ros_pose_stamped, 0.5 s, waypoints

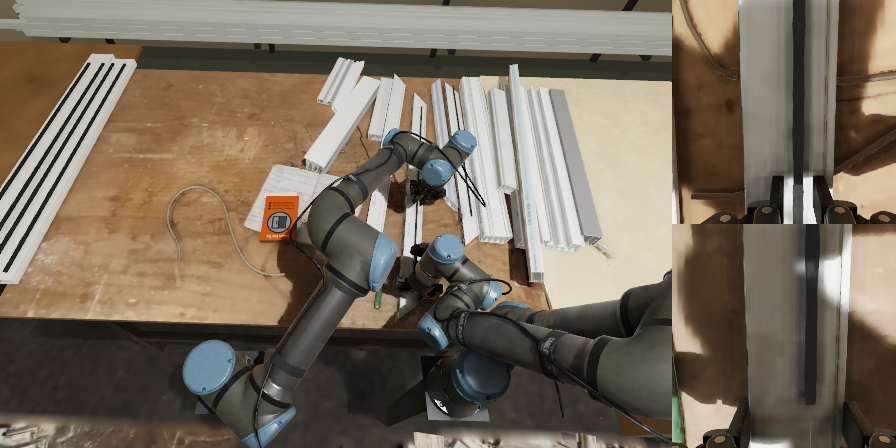R 254 -205 19, 1 9 -100, -14 -99 -9, 62. L 611 -266 30, 2 22 -98, -13 -97 -22, 22. Camera -153 30 1058, 54 0 -84, 2 -100 1
right_pose: {position: {x: 0.2545, y: -0.2054, z: 0.0194}, orientation: {x: -0.997, y: 0.071, z: -0.001, w: 0.044}}
right_gripper: {position: 0.0617}
left_pose: {position: {x: 0.6113, y: -0.2656, z: 0.0296}, orientation: {x: -0.992, y: 0.067, z: -0.005, w: 0.109}}
left_gripper: {position: 0.0220}

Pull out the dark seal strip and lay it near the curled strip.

right_gripper: {position: 0.0210}
left_pose: {position: {x: 0.6114, y: -0.2656, z: 0.0297}, orientation: {x: -0.992, y: 0.067, z: -0.006, w: 0.108}}
left_gripper: {position: 0.0000}
